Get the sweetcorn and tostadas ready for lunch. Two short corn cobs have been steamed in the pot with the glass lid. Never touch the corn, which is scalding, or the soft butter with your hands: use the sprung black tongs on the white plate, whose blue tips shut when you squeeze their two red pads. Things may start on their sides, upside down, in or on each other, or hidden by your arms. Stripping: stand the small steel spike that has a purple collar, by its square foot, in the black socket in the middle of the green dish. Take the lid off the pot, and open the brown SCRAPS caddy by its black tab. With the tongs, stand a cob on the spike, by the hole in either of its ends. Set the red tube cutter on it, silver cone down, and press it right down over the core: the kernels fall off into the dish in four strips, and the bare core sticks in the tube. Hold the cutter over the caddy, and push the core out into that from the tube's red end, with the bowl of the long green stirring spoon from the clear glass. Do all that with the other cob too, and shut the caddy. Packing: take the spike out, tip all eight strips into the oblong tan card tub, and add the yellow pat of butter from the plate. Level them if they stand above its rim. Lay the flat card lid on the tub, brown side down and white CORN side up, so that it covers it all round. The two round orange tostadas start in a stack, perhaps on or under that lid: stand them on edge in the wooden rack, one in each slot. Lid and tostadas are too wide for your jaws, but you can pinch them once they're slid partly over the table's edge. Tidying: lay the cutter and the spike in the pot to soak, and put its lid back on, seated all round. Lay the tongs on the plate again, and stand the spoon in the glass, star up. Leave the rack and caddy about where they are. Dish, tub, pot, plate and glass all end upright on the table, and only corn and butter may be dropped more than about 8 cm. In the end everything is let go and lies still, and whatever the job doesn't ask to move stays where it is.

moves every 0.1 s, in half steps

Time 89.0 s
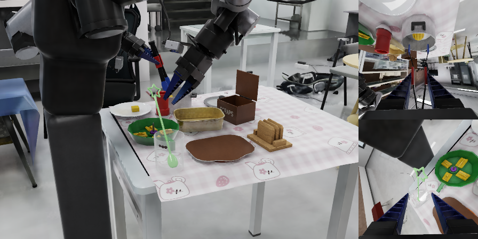C522 R488582485434573483533549581063e523495444 L479579586580559491511501599039e361551567

R488512495
R490512494
R490512494
R493506496
R495502497
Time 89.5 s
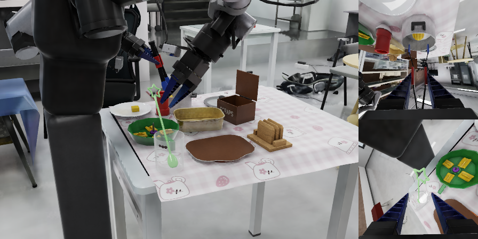C522 R486584485434573483533549581063e523495444 L479579586580559491511501599039e361551566

hold
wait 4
L501522498501494496500
L501544496500488492500
L498554494496492495500
L498546499
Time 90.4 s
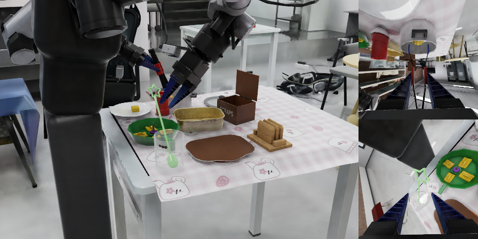C522 R486584484434573483533549581063e523495444 L479587586583556495506499600039e361554558

L498536501
L500528500
L500524500
L500518500
L500516500
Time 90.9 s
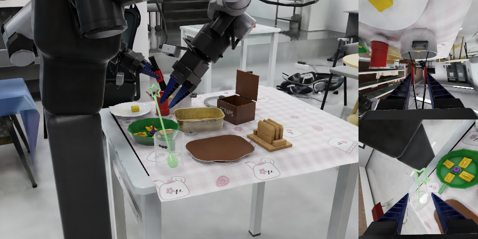C522 R486584484434573482533549581063e523495444 L479593586583556495506500600039e362555556

L500512500
L500510500
L500510500
L500512500
L500510500e496494509
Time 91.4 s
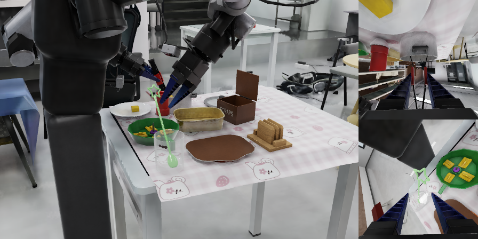C522 R486584484434573482533549581063e523495444 L479595586583556495506500600039e362555556

L502506499e495492512
L498504499
hold
hold
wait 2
L500502500500500500492
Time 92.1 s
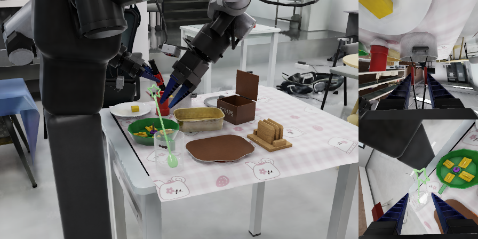C522 R486584484434573482533549581063e523495444 L479596586583556495506500600038e362554557

L500502500500500500492
L500502500500500500484
L500500500500500500484
L500500500500500500484
L500500500500500500492
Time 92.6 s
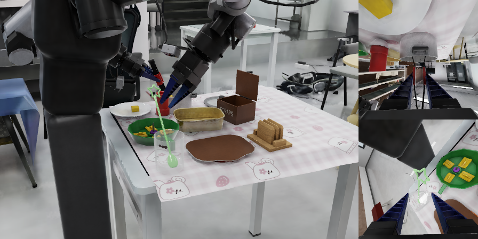C522 R486584484434573482533549581063e523495444 L479596586583556495506500600032e362554557

L500500500500500500492
L500500500500500500492
hold
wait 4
L500472500
L500444500
